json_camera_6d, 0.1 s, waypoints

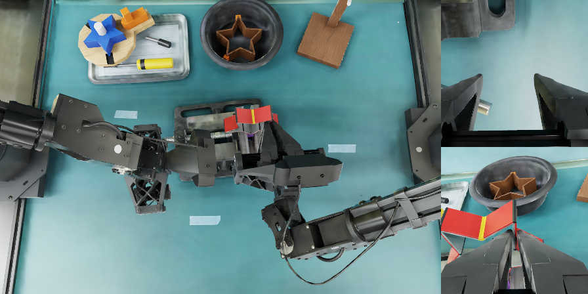R 86 -38 562, -11 -88 46, 99 -5 14, 3. L -121 58 630, 2 24 97, 9 97 -24, 46. Camera 674, -2 -23 -97
{"right": {"position": [0.086, -0.038, 0.562], "rotation": [0.104, -0.468, -0.878, 0.988, -0.052, 0.144], "gripper": 0.003}, "left": {"position": [-0.121, 0.058, 0.630], "rotation": [0.996, -0.091, 0.006, 0.090, 0.967, -0.238], "gripper": 0.046}}

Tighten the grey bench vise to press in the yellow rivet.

{"right": {"position": [0.086, -0.039, 0.562], "rotation": [0.103, -0.468, -0.878, 0.988, -0.052, 0.143], "gripper": 0.000}, "left": {"position": [-0.151, 0.057, 0.636], "rotation": [0.995, -0.097, 0.009, 0.097, 0.973, -0.208], "gripper": 0.066}}
